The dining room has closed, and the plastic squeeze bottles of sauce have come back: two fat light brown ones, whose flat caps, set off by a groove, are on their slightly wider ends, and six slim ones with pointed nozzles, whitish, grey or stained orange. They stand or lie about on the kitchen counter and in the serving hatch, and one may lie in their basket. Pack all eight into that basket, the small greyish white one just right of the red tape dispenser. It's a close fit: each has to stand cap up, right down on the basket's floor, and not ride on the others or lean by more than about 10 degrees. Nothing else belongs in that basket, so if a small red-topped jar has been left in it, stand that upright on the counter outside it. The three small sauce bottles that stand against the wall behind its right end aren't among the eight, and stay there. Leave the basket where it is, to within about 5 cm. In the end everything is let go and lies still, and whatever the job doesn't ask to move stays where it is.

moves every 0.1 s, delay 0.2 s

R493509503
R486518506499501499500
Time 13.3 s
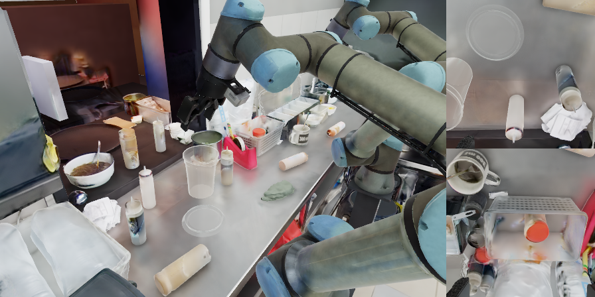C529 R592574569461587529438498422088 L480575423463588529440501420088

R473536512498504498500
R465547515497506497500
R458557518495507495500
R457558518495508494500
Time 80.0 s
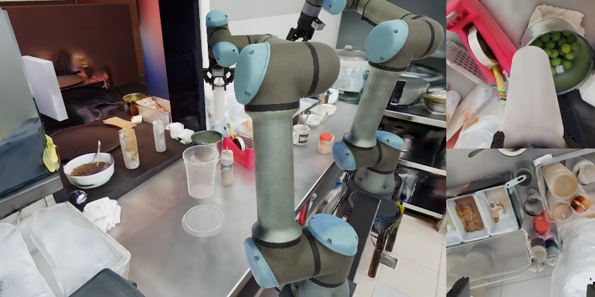C529 R585562614479593530418500443087 L500589553503588547400501504045

L550508557501510500490
L550508557501509500490
L550508557501508500490
L547508555501506500490
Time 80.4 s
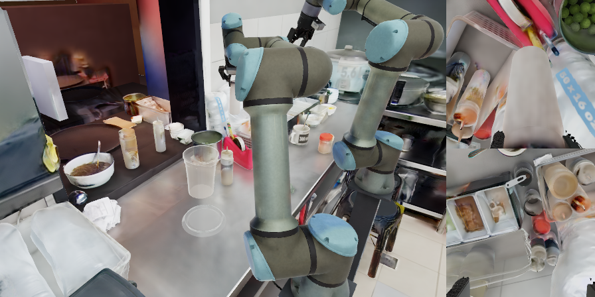C529 R585562614479593530418500443087 L517591572508587548401501516045

L546509552501505500490
L535507539
L526506529
L511503513
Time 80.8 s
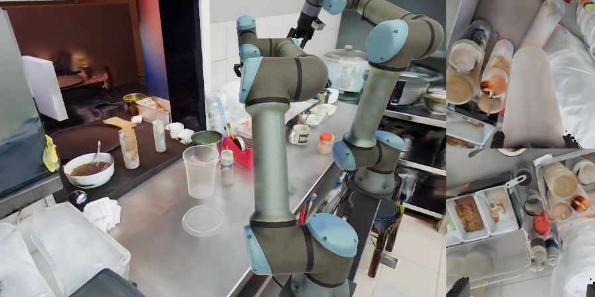C529 R585562614479593530418500443087 L536594593512586549403500524045

L505502506
hold
hold
hold
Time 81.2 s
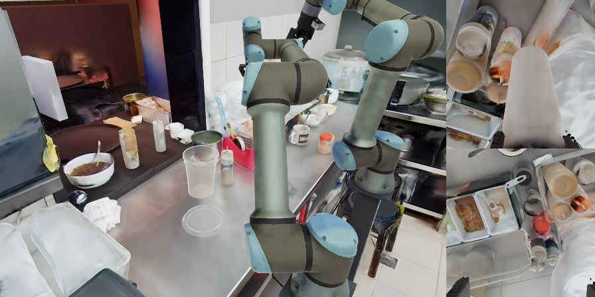C529 R585562614479593530418500443087 L538595596512587549403500524045

L502510499
L504521498
L504532497
L503534498
L501537499
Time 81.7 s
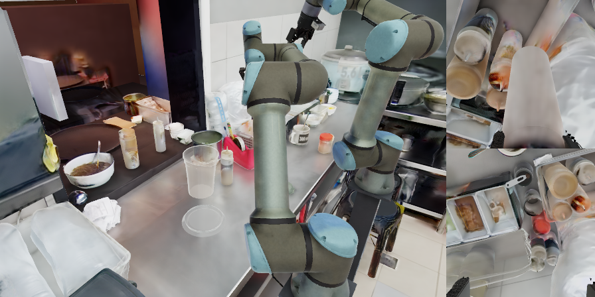C529 R585562614479593530418500443087 L539601596512587549403500524045

L501537500
L501539501
L501542501
L502541502
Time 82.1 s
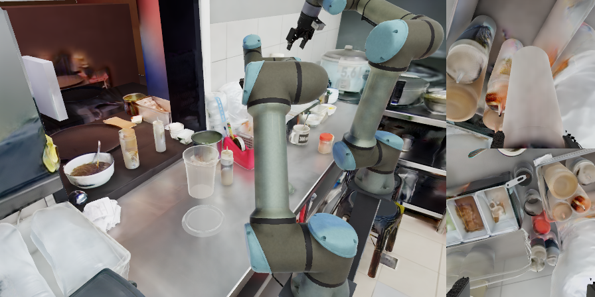C529 R585562614479593530418500443087 L539615595512586549403500524045

L502541502
L503541503
L502541503
L502541503
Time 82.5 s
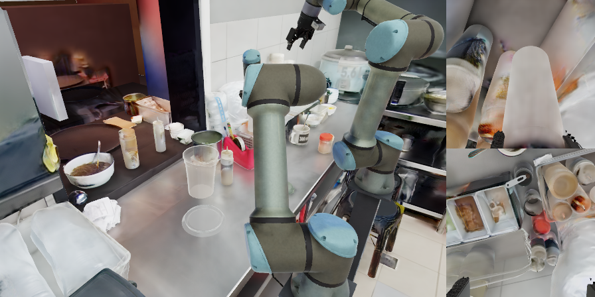C529 R585562614479593530418500443087 L540628596512586549403500524045

L502540502
L502533501
L501525500
L500513500
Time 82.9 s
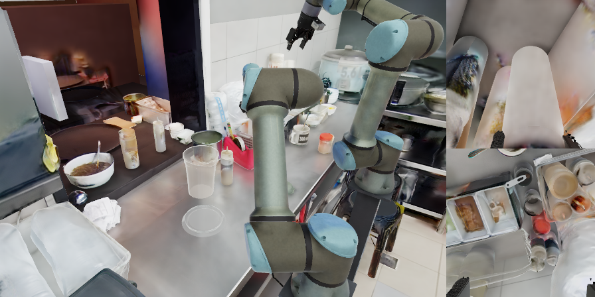C529 R585562614479593530418500443087 L540642597512586549403500524045

L500506500
hold
hold
hold
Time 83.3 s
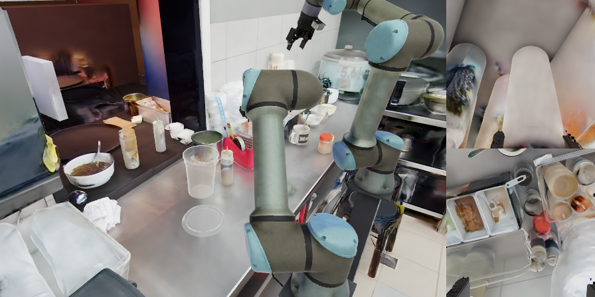C529 R585562614479593530418500443087 L540646597512586549403500524045

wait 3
L500501500500500500514
L500501500500500500512
L500500500500500500512
L500500500500500500507
L500489500
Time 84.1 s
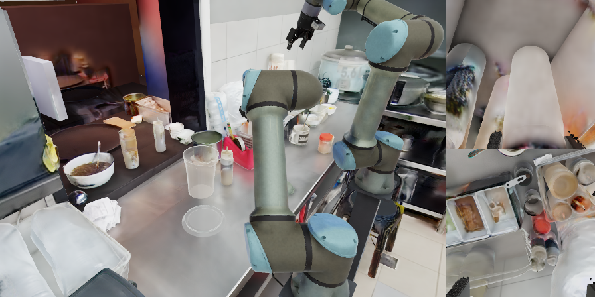C529 R585562614479593530418500443087 L540646597512586549403500524054

L500478500
L500462498
L499454496
L492457478498506502504
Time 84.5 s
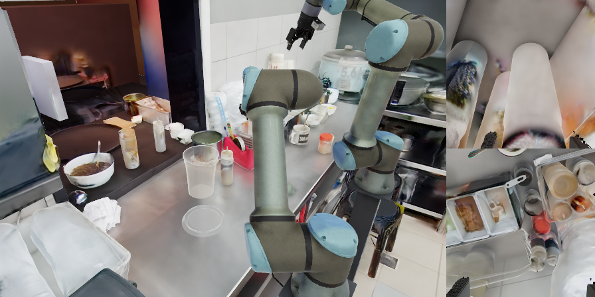C529 R585562614479593530418500443087 L540641597512587548403500524057

L484463462496511503500
L476478443495515504509
L473487436496515504505
L472499430495516504510
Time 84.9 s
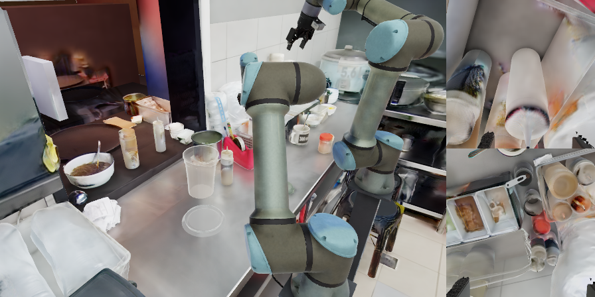C529 R585562614479593530418500443087 L537628588514589544405499533061

L472501430495516504506
L472505430495518504511
L471505430495519504507
L471505430495520503511
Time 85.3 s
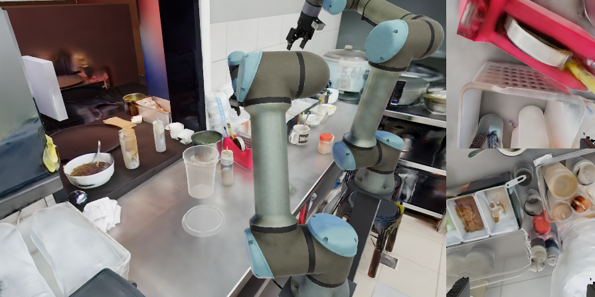C529 R585562614479593530418500443087 L526628563518592535414497551071

L472505430495519502505
L472505430496517502509
L472505431496516501500
L473505434497513501505
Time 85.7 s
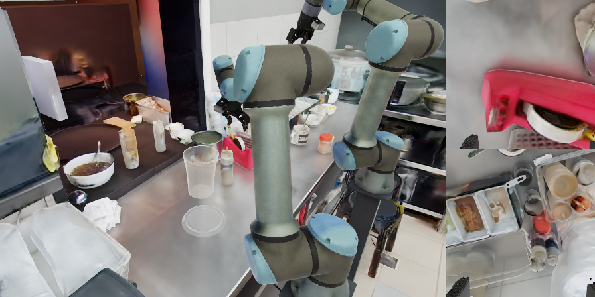C529 R585562614479593530418500443087 L516630537522595524430498571083

L474505437498510500500
L481504452499505500500
L486502465
L494500484
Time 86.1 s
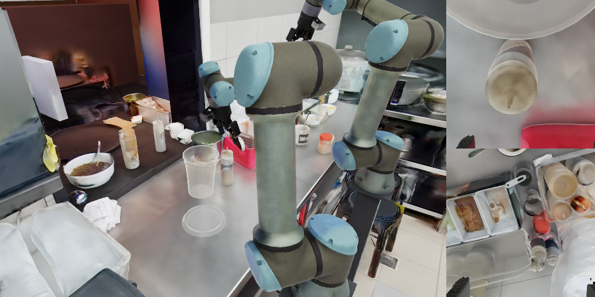C529 R585562614479593530418500443087 L506633514524596517442500581087

L497500492
hold
hold
hold
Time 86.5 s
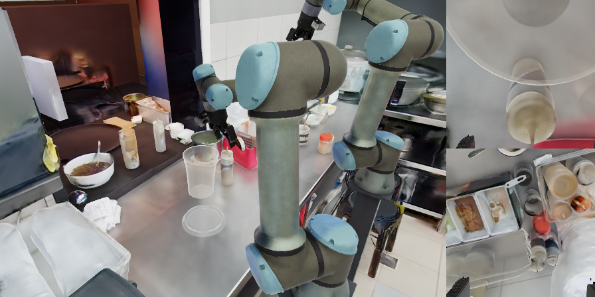C529 R585562614479593530418500443087 L503633508524596517442501582087

hold
L501509501
L502519502
L503531503500500500492
L504536503500500500492
L503531502500500500490
L503524501
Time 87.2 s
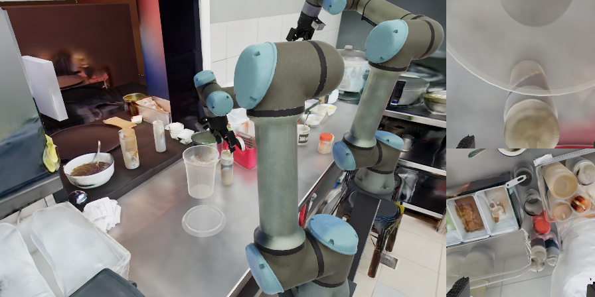C529 R585562614479593530418500443087 L504640508524595517442500582083

L501512501
L501506500
hold
hold
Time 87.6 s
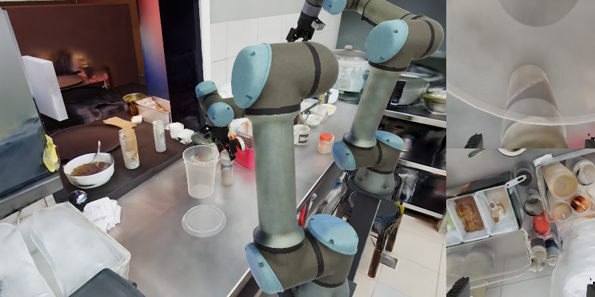C529 R585562614479593530418500443087 L504648509524595517442500582077

hold
L500501500500500500460
L500501500500500500460
L500501500500500500460
L500500500500500500460
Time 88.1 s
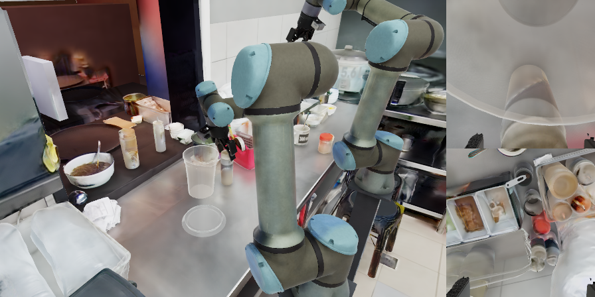C529 R585562614479593530418500443087 L504648509524595517442500582068

L500500500500500500460
L500500500500500500460
L500487500500500500460
L500474500
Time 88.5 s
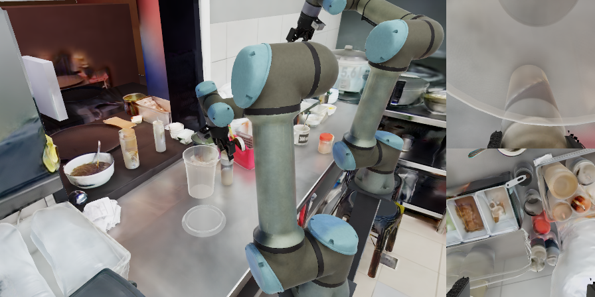C529 R585562614479593530418500443087 L504648509524595517442500582049

L505454510500497501490
L510444519500493501490
L519438534500489501490
L523439542500487500490
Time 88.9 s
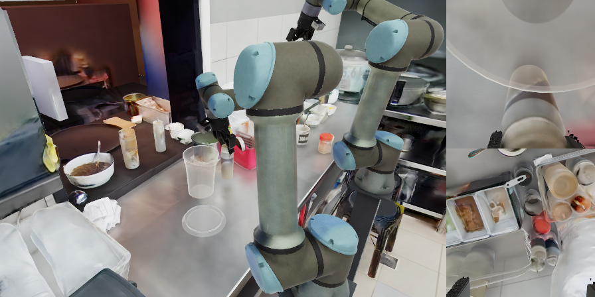C529 R585562614479593530418500443087 L505638510523596517440500580049

L528441550500486501490
L528444551499485500490
L530449553499483500490
L531452555500481500490
